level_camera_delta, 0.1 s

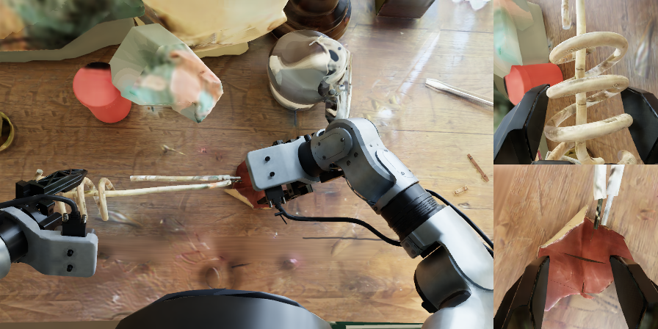R 57 675 117, -59 79 -17, -27 1 96, 45. L -174 583 82, 41 76 51, -18 62 -77, 55. Camera 689, 6 98 21, 100 -6 0

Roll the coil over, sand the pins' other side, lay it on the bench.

R502503498498501498499 L501506497521509501490
